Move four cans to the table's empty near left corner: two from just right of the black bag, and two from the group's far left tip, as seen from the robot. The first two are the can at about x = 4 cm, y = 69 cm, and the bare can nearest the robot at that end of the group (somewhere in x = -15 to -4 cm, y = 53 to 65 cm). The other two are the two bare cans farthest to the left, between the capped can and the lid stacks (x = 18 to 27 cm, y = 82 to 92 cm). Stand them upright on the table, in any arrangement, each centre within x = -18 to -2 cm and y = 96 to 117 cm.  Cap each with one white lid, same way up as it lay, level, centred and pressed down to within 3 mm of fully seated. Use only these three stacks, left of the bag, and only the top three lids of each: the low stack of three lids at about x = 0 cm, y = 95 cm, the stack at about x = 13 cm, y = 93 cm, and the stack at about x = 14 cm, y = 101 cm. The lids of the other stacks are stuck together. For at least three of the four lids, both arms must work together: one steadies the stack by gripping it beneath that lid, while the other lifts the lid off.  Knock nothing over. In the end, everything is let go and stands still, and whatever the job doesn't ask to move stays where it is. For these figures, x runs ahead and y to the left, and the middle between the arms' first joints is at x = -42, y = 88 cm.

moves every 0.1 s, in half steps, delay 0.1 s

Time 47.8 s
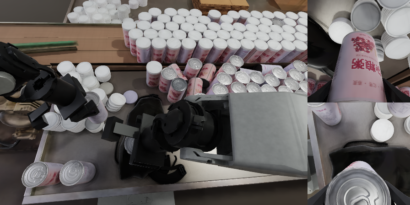C563 R493598266457590503512502599065e621533245 L458598296526595519438501579064e350516237

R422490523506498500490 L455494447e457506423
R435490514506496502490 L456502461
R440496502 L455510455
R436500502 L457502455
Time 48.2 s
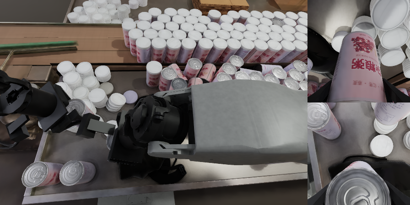C563 R481597268456590504512501599065e611533256 L449598288526594520438500579064e344516226

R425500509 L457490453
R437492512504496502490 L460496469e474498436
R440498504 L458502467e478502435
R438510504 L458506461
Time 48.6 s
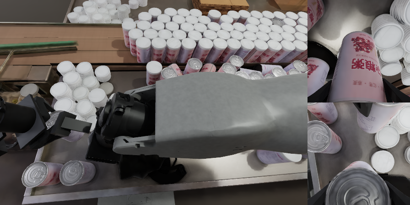C563 R469597269456590504511501599065e600534264 L441597281526594521438499579064e338514214

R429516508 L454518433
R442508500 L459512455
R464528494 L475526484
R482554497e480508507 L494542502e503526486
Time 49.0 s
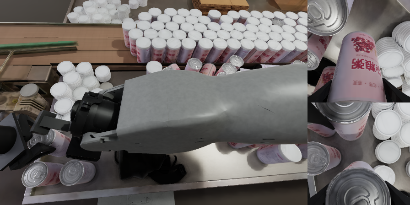C563 R458599270456590504510500599065e590537269 L433602271526595519438502578064e334512203

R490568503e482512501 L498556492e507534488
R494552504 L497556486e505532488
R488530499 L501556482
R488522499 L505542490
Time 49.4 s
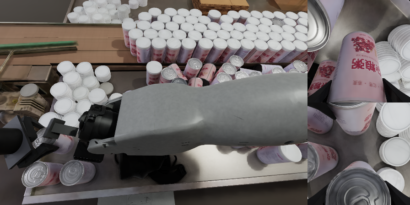C563 R457610270457590504511501599065e587539269 L430610271526594521438500578064e335516201

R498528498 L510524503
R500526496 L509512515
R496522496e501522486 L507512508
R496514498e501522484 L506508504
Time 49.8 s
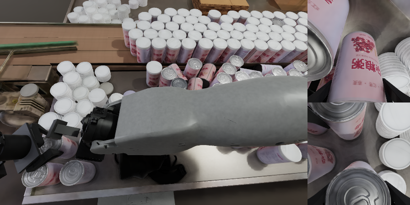C563 R457614271457590505511500599065e586540269 L431616270526594520438501578064e336519202

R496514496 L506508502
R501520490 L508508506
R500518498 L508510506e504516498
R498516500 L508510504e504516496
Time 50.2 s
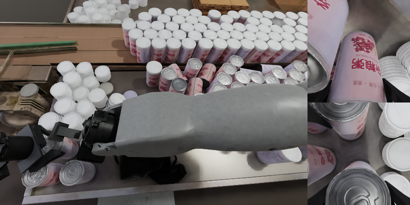C563 R457617271457590504511501599065e586543267 L431618270526594520438501578064e336520202

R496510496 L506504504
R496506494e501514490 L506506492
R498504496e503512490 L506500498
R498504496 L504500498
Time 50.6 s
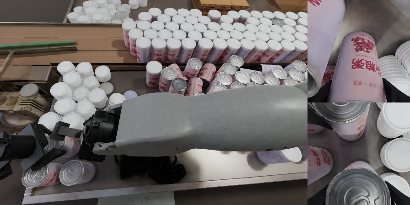C563 R456617271456590505511500599065e586544267 L431619271526594521438500578064e337521202

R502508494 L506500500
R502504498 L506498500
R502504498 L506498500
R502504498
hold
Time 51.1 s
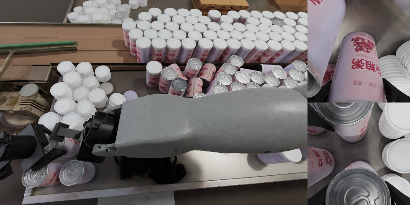C563 R456617271456590504511500599065e586545266 L431619271527594521438500578064e337521202

hold
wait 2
R500500500502500502514 L500500500500500500514
R500500500502500502513 L500500500500500500514
R502502500500500500512 L500500500500500500513
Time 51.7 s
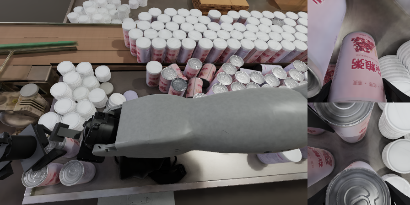C563 R456617271456590505510500599069e586545266 L432619270527594521438500579068e337521202

R500502496
hold
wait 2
R500474500 L498482500
R500446500 L498466500
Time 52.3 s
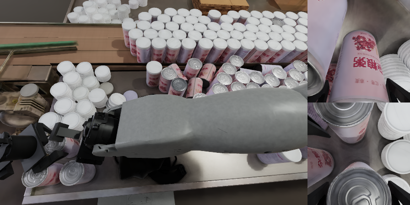C563 R456617270456590505510500599076e586544266 L432619270527594521438500579076e337521202

R497412512 L498440500
R500396528 L494424504
R500428560 L493430512
R499470580 L493444520
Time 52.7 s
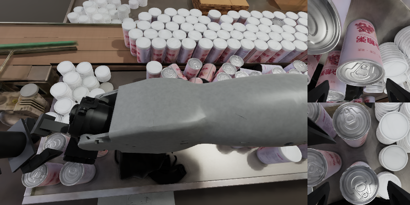C563 R455602271455589502510502600076e587540269 L433607271528594521438501579076e335517200

R501498590e490446535 L493456522
R500502560e490458527 L495470514
R503500554502490500506 L496484530
R500498566502484504506 L493498544
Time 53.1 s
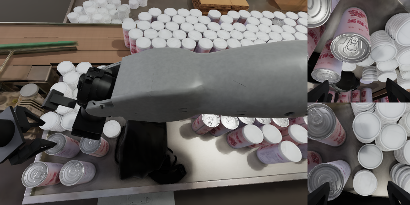C563 R456602285456590503509502600077e586531274 L432599275528594522438500579076e335515201

R511508587504484500500 L492500558
R510500573506492500500e498490506 L499500542
R512504559506484500500e500500500 L499500548502504500500
R517522549500472504500 L496508558500508498500e511498543
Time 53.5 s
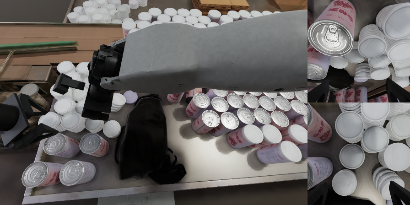C563 R457601298454589500498499600081e585524278 L432599283528594521439501579076e336516206

R532542540496476498500 L494508564502506498500e511494543
R530528562504478498500e494502502 L498508568506512496500
R520510571506470504500e490512499 L502510572508520493500
R513512549502476504500 L499512554506516494500
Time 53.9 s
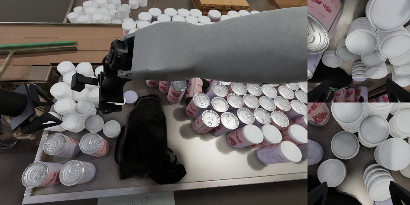C563 R463607306455589490478501598081e584524278 L431602293532593519445502584076e338516213

R526534540500480498500 L497514542504514496500
R522532531498474500500e484526495 L502518528502518494500
R514518541502476502500e482536493 L500520528504516494500
R506518536502490504500 L498518530504514496500
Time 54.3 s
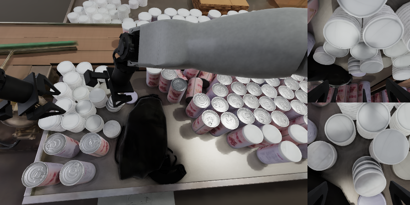C563 R467612314457588482461500592081e582526278 L431604302538591518456501590076e340517218

R510540505498494498500 L501514524504512496500
R502536496498494498500e489548481 L503510522504512496500
R496526496498494500500e491554477 L501508516502510496500
R496518496 L500506508
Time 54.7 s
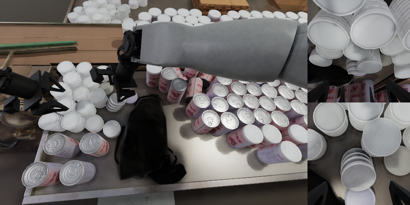C563 R469616319458588480457500590081e580531277 L432607306543589517464500593076e342517221

R503524490 L500504506
R502516496e497528486 L500506506502504498500
R500516500e495534484 L500506506
R498520496 L498508508500504500500
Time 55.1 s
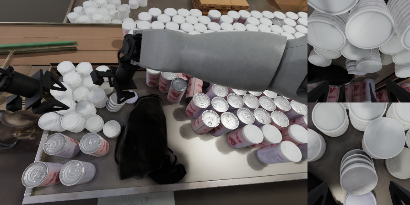C563 R468618319457588480457499590081e579537274 L432608307545588516466500594076e342518222

R501524490 L500506506500504500500
R498514494 L502504506
R496502500e496510496
R496498502e498508496
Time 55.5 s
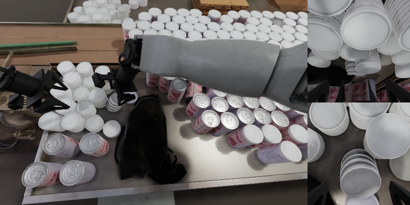C563 R469622318458588479457501590081e579540273 L432608308545588515468500595076e343518223

hold
hold
R498502498
hold
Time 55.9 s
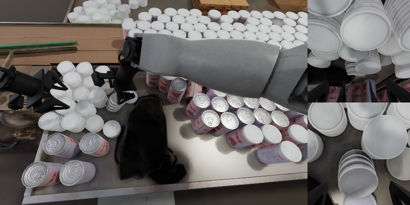C563 R468621318457588480457500590081e578541272 L432609308545588515468500595076e343518223

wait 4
R498512496500494500500
R494524494500490500500
R492530494500490500500
R491530491500492500500
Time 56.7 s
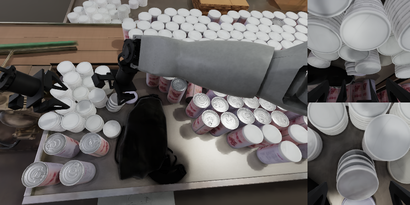C563 R468624318458588478453500588081e577542272 L432609308545588515468500595076e343518223

R494526494e485526487
R498522498e489528485
R498516494
R500518494
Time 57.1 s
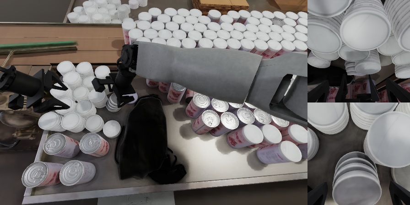C563 R467628317459588477451499587081e574546271 L432609308545588515468500595076e343518223

R498514500
R498512502
R498512500
R500514500
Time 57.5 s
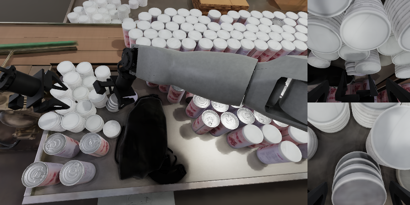C563 R467631317459588477451500587081e573547270 L432609308545588515468500595076e343518223

R500516500
R500510498e494514492
R498504498e496510494
R498502496500500500495
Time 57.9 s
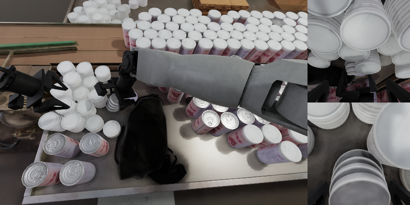C563 R467633317459588477451500587081e573548270 L432609308545588515468500595076e343518223

R498500500500500500495
R498496502500500500494
R498496502500500500494
R498498502500500500494
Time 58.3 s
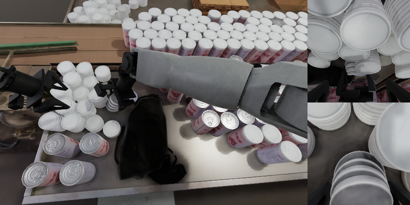C563 R467634317459588477450500587074e572549269 L432609308545588515468500595076e343518223

R500498502500500500494
R500498502500500500494
R500500502500500500494
R500498502500500500494
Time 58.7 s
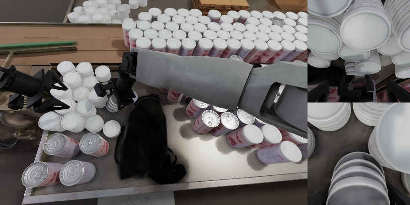C563 R467634316459588476450500587065e572549269 L432609308545588515468500595076e343518223

R500498502500500500495
R500500500500500500495
R500500500500500500507
hold
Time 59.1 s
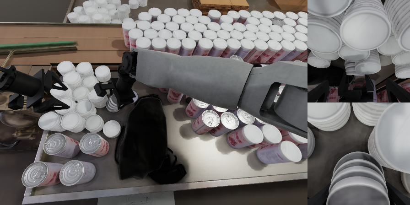C563 R467633317459588476450500587064e572549269 L432609308545588515468500595076e343518223

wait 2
R502494502
R502490502502500498500
R500492500502500496500
R498494500504500494500
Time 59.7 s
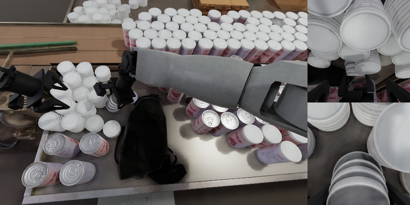C563 R467633317460588477451500587064e572549270 L432609308545588515468500595076e343518223

R498498498504500492500
R498498498504500492500
R494498498504498494500
R492496498504498494500
